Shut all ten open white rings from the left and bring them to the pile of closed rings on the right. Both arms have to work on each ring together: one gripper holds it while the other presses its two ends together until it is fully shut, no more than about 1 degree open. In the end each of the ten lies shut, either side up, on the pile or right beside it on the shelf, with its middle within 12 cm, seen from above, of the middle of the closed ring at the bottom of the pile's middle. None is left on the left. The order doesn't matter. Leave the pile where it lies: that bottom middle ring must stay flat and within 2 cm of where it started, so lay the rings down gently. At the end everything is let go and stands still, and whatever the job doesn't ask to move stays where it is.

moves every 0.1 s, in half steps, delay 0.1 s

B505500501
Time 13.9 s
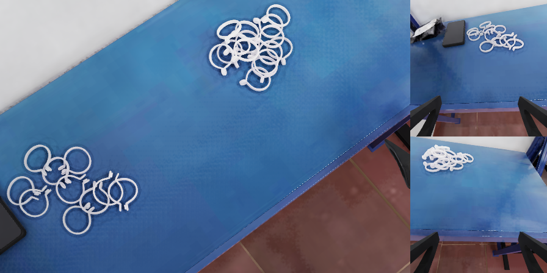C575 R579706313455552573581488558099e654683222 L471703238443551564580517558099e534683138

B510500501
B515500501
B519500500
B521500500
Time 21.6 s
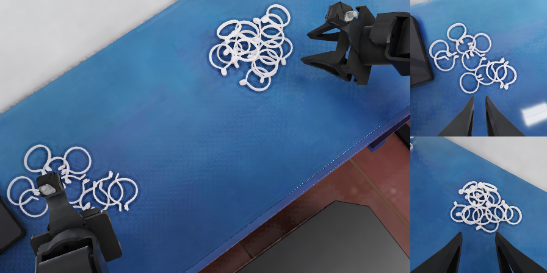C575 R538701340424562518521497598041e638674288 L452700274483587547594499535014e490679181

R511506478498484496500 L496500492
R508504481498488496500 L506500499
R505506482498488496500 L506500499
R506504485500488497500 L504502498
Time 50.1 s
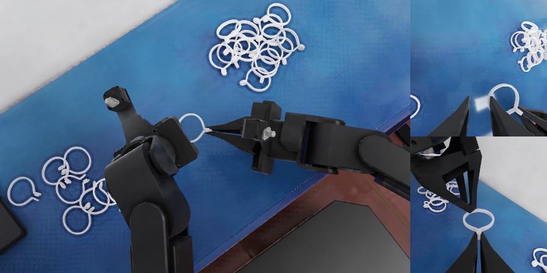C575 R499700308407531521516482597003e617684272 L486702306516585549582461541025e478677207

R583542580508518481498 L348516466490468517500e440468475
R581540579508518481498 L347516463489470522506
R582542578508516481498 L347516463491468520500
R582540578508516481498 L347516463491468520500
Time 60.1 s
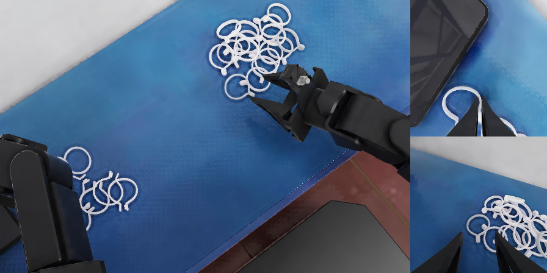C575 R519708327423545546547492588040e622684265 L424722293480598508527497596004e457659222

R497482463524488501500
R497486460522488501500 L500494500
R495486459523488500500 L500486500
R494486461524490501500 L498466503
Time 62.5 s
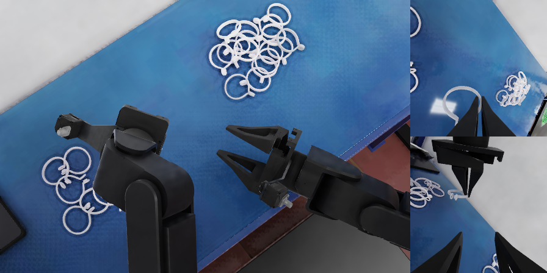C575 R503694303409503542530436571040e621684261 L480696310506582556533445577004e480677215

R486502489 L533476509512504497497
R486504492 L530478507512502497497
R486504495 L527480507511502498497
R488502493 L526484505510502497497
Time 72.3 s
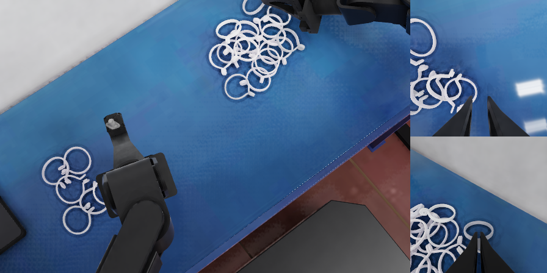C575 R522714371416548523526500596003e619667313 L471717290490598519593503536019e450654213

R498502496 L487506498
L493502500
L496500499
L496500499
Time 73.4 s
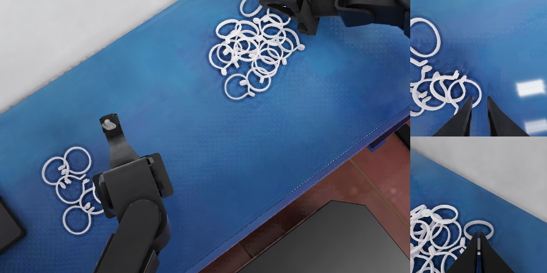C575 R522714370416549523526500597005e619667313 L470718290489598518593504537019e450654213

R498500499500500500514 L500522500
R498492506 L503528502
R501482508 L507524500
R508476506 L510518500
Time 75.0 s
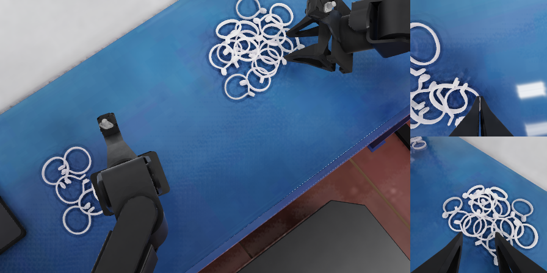C575 R532706343421561507509501600040e636667303 L468721292488597519593504538001e451655214

R521484461503492492500 L506498495
R522484467504492495500 L506496495
R517488478502494497500 L505496496
R515492494 L504486501
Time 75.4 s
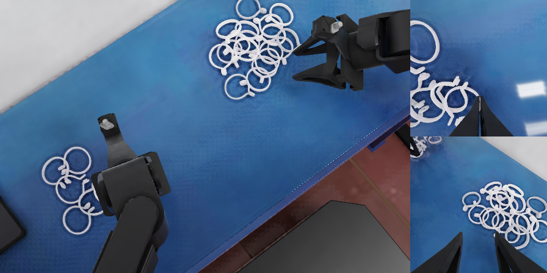C575 R534705335423564503505501600040e639667300 L468721291488598518593504538001e451655214

R509494504 L505478504
R510494507 L503476510
R510496507 L497470518
R511496508 L496468522506500502500
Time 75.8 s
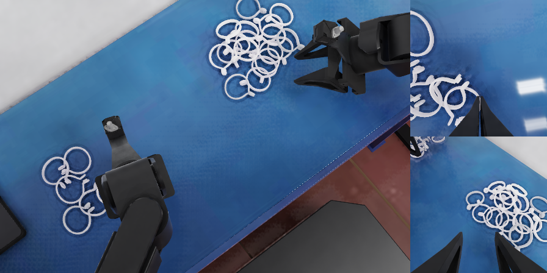C575 R534704334423564503505501600040e640667300 L470721289489598515593504538001e451655214

R511496508 L495464526508500503500
R508496506 L496462529509502502500
R503498502 L496462532509502502500
L494464531508502503500
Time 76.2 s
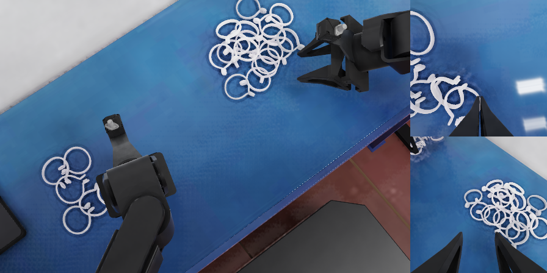C575 R535704335424565504504500600040e641666301 L471719290489598515592504538001e451654215

L494466531508502503500
L494470528508502503500
L492472521508502503500
L490474520508502503500
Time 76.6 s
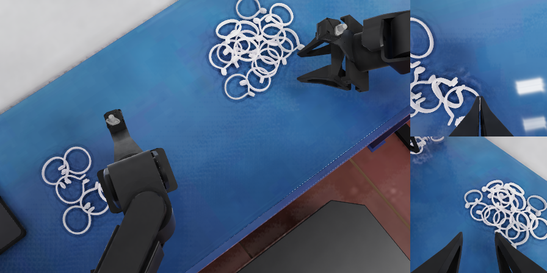C575 R535704335424565504504500600040e641666301 L471718291490598515593504538001e451654216

L492474521508502503500
L490474520506500502500
L492480514
L494490508
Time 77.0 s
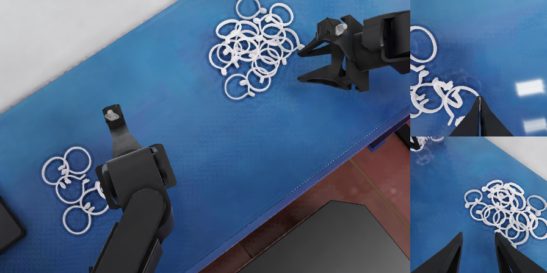C575 R535704335424565504504500600040e641666301 L471716294489598518593504537001e450653216

L496496502
L497498500
hold
hold
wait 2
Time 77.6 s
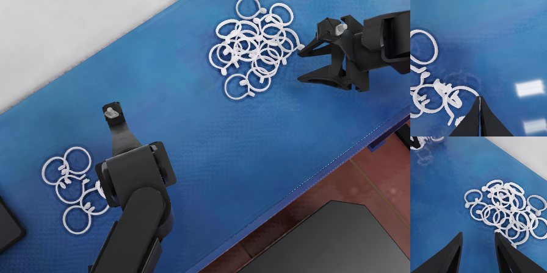C575 R535704335424565504504500600040e641666301 L471715294489598518593504537001e450653217

hold
hold
hold
R490494490507504508500 L501496506
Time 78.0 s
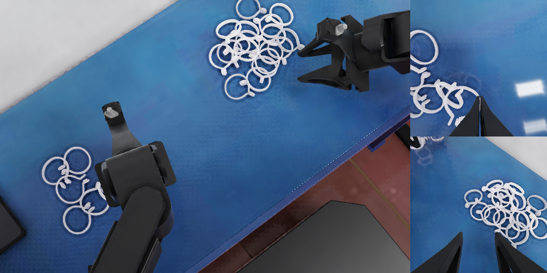C575 R535704335424565504504500600040e641666299 L471715294489598518593504537001e450653217

R480490477515508514500 L503492512
R467486458520510520500 L507488518
R451476446521510526500 L512484524
R446468445521512528500 L518474523511492496500
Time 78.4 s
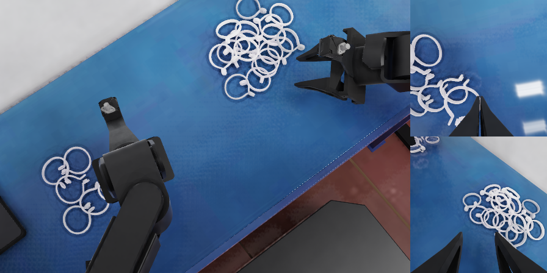C575 R532703331419556518512486598040e642669292 L471713296489598518592504538001e450652218

R450468450521512528500 L515466516519482494500
R452474447520510527500 L523460512524478491500e509516484
R451478446521512526500 L533466509524478488500e518526483
R450478443521512526500 L537466510525478486500
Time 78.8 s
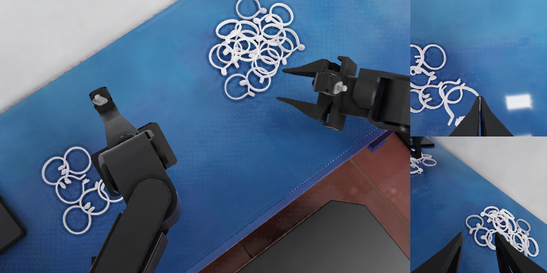C575 R525698324414536535525469592040e638676278 L472704300488594530585495552001e451654218

R450478440520510527500 L538466513525476486500
R451478446520510527500 L542464514525476486500
R451484449519512524500 L540462517527476488500
R451492449518512523500 L540464517528476486500
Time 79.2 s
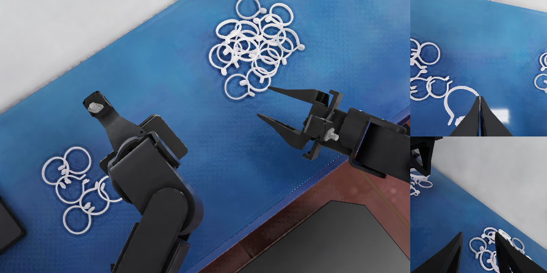C575 R517690315413508548540457581040e631681264 L477694304486587547572476566001e458661216

R452498447516512522500 L539466514525476486500
R454500451517512520500 L539464514525476486500
R451498451517512520500 L537462517527476488500
R450498453518512519500 L538464516525476486500
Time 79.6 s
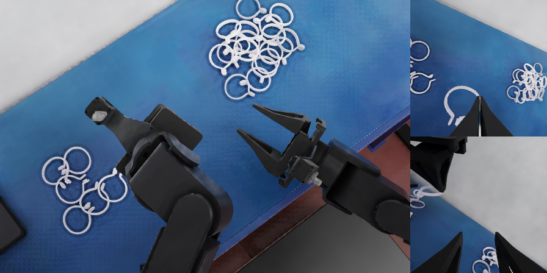C575 R510686307418485555555451568040e621684254 L481686307481578560557459571001e468669217

R449500455516510519500 L538470513524476485500e589556504
R461508469507506510500 L527482508516486489500e573544499
R462506477502504504500 L530496503511490486500
R466494485505504506500e466508515 L516490505512486491500
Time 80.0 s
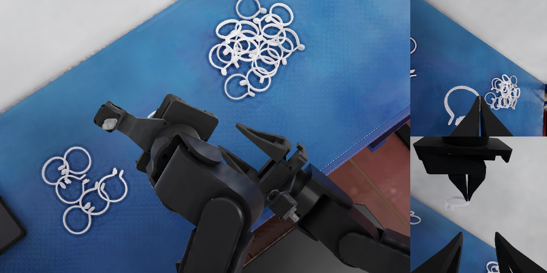C575 R505686302423475558562451561040e613685250 L484680310477571566546448572001e480676219

R458488483506502509500e462508521 L518486506512486491500
R456490482505498506500 L525490506510490493500e568528503
R472496497 L516494502509490494500e568528496
R474496498 L523506500507492488500
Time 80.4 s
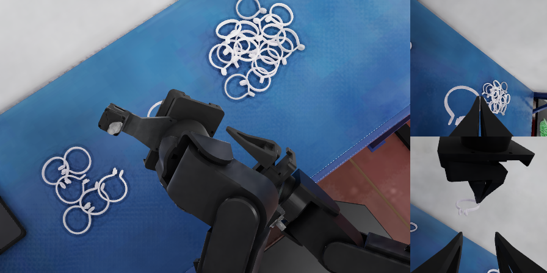C575 R502685300424471558564451559040e609686252 L486676311473566570540442571001e487678220

R476492502e481504528 L517502500506492492500
R474490505e483506537 L512496501506492495500
R473492502 L516496502508492493500
R488504509 L514500501505494494500e551514498
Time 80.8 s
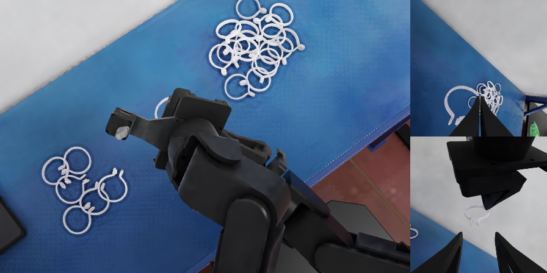C575 R498682301424469558565452559040e607686254 L488674312471563572535437569001e494681221

R495508504 L511506496499498494500e538512496
R495506504e498502516 L508514496498500493500
R495506504e498502516 L505516496
R493504502 L504516495
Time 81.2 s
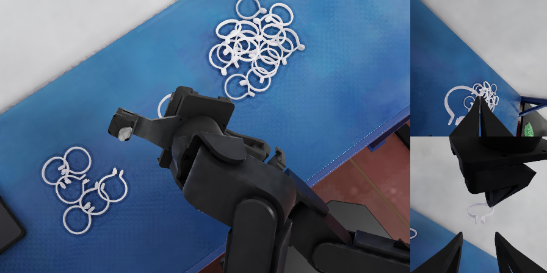C575 R498683301424470558564452560040e607686256 L488673312471562573533435569001e498682221

R493502502 L508516496
R495500504 L505512496
R496500502 L503508500
L500504500
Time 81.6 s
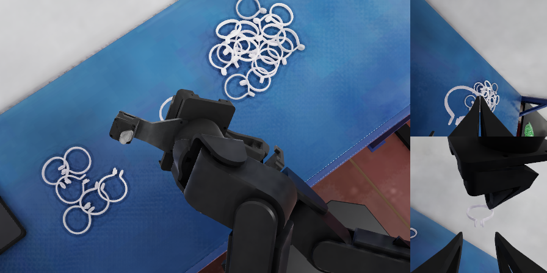C575 R497683301424470558564451559040e607687257 L489674312472563572533435569001e499682220

L500504500
L500504500
L500504500
L500504500
L500504500
L500504500
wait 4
R494498508503500500500
R488494516504500498500
R487492518504500498500
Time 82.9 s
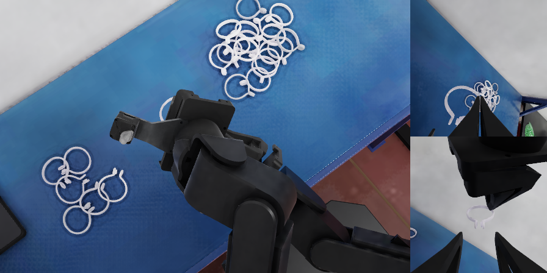C575 R496682303424470558564450559040e606687259 L489675312472563572533436569001e499682220

R489492514
R492498511e494500528
R492498511e492500531
R490496507
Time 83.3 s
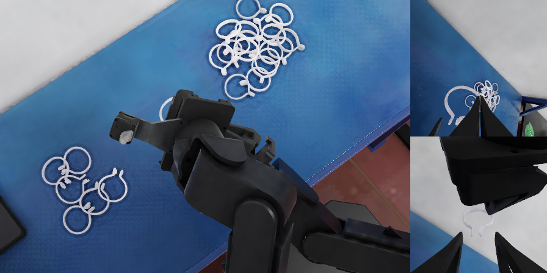C575 R493680304424469557564450559040e603687262 L489675312472563572533436569001e499682220

R497502510
R498508509
R500506507
R501504506e502500514
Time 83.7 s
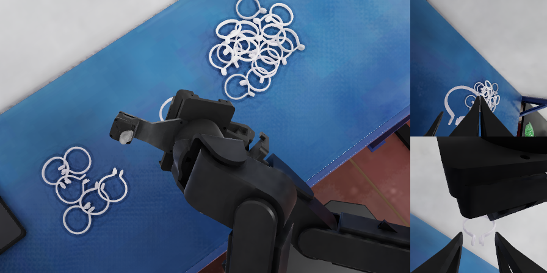C575 R492680305424470557564450558040e602687264 L489675312472563572533436569001e499682220

R503504502501500498460e503500512
R504504501504500498460
R506508505501500498475
R505508504500500497495 L506502499
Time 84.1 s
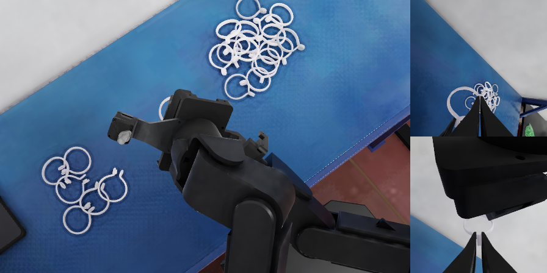C575 R492680306424469557564450558003e602687265 L488674312471563572532436569001e499682220

R505506504
R505504504
R505504504
R505504504
hold
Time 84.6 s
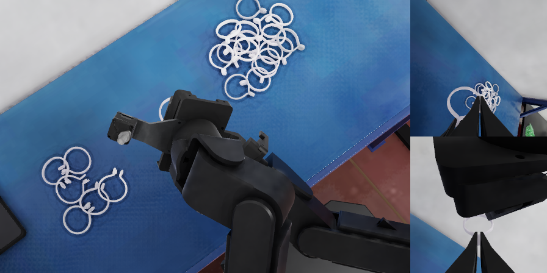C575 R492681305424470557564449558003e602687266 L488675312471563572532436569001e500683220

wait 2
L502498501502500501520
L502498501502500501520
R500502503 L501494496500500500515
R498502503 L498488493
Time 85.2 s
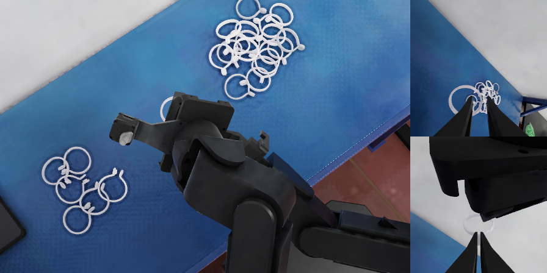C575 R493681306424470557563449558003e603687266 L489676311473565571531436570019e500683220

R498508506e497500518 L495480494
R498510509e497500520 L490476493504498505500e502500501
R495506504 L485478494502498507500e503502500
R494502495 L490486497
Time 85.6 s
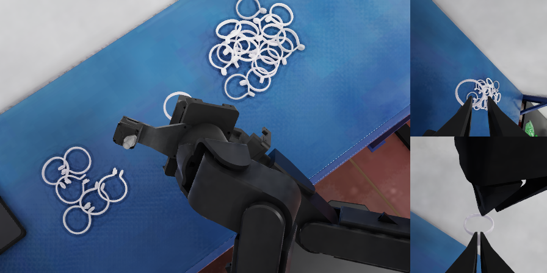C575 R493683308424471558564449557003e603686268 L490674310472565571533437570019e500683220

R492500491 L492490501
R492500491 L490490500
R493500492 L492490501
R494498495 L490490500
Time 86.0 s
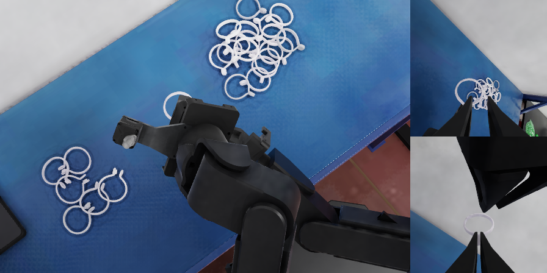C575 R493683308424471558563449558003e603686269 L490674310473565571533437570019e500683220

R495496496 L492490501
R495498496 L492492501
R497498498 L493496502
L496498502
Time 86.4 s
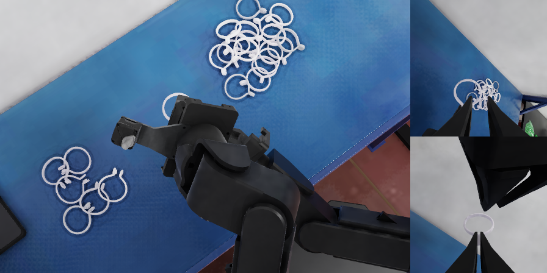C575 R493683308424471557563449558003e603686269 L489673310472564571532436570019e500683220

hold
hold
R516512509497498500498 L475512486
R533524519494496498498 L452524474
R531520518 L453526470
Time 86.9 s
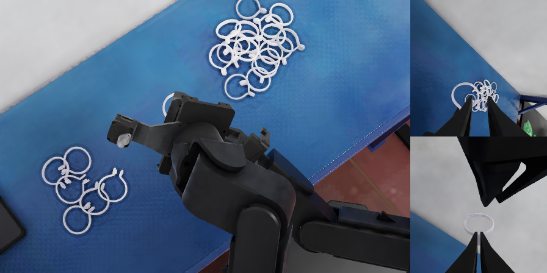C575 R494685309422472557562451561003e605686270 L485673309473563573533435568019e498683217

R536520525492496494498 L449542462486500505500
R532520524480492493498 L452542464481508508500
R536514529484494491498 L441546461480506510500
R538514536486496492498 L437550461479506512496
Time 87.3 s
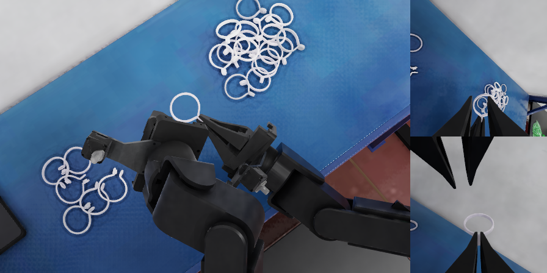C575 R497689311418482554556455569003e610685273 L478678303473566570538441571019e493682210

R537518535482494491498 L443558463473510510500
R533514532484494491498 L443558463472508511500
R535512536486494492498 L437556463472506514500
R533514537480492493498 L439554467473510512500e454480468
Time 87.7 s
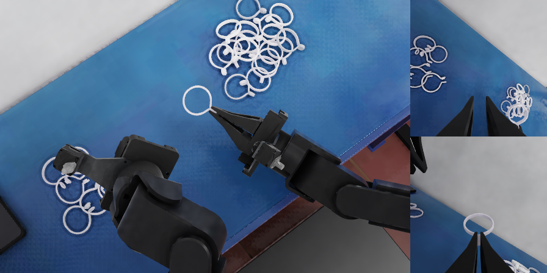C575 R501694315414495551549463579003e616683278 L469686297472574562545453576015e483679203

R531510535485494494498 L444554468474508511500e458482469
R531506543488494493498 L441558461474506511500
R526510542483492492498 L437558461472508511500
R528506543489494492498 L437554458473506512500
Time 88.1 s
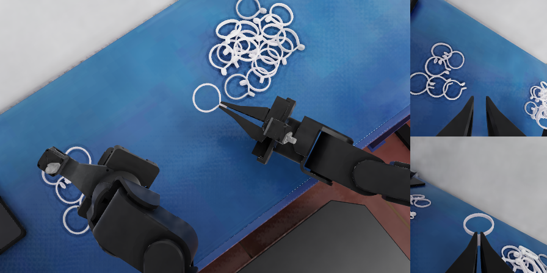C575 R504699319411508544541475588003e622681284 L461694292472580553554468578015e476676198

R529508544489494492498 L437554463473508512500
R527512540483492492498 L443558463472510511500
R527510540486494492498 L441556461472508511500
R530514547486494489498 L440558463472506511500
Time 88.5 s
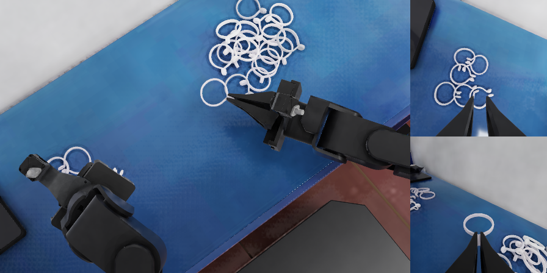C575 R508702324409518537534484593003e625678290 L452702286469585543561483577015e470672194

R529522544480490490498 L441560466472508511500
R529520544489494492498 L450552470476506509500
R533530552490498487498 L458548479485500506500
R530534540484494488498 L471544496492500504500
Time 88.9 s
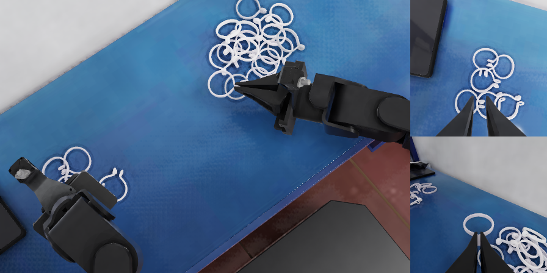C575 R511706328407528525525499597003e628674297 L444711283466587535566496575015e466669193

R528526543492496491498 L480538497493498500500
R529524544499502494498 L482528497494498501500
R523526532 L489520502
R520528523 L493520500
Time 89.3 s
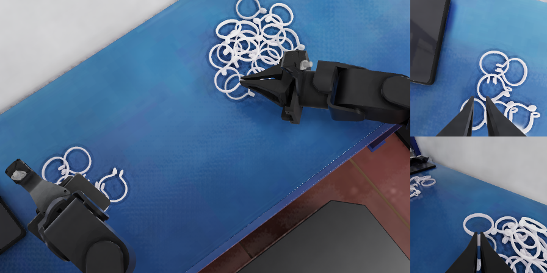C575 R513711332407530523524501597003e628672300 L442714284465587533566498575015e465669193

R518522523 L493518500
R514516521 L493516500
R514514521 L492516501
R514512518 L493514500
